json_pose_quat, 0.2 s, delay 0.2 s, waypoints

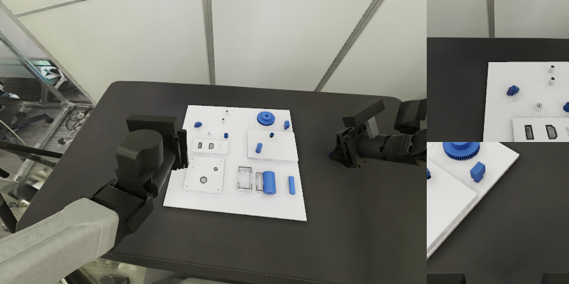R 467 -304 35, 56 35 -75, 57 -82 4, 18. L 437 154 88, 91 -3 -42, -3 -100 0, 48. Camera 191 13 515, 54 8 -84, 8 -100 -4
{"right": {"position": [0.467, -0.304, 0.035], "rotation": [0.086, -0.890, -0.289, -0.341], "gripper": 0.018}, "left": {"position": [0.437, 0.154, 0.088], "rotation": [0.007, 0.843, -0.013, 0.538], "gripper": 0.048}}

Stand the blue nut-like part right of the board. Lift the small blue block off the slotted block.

{"right": {"position": [0.460, -0.306, 0.008], "rotation": [0.100, -0.895, -0.283, -0.329], "gripper": 0.011}, "left": {"rotation": [0.010, 0.841, -0.014, 0.541]}}
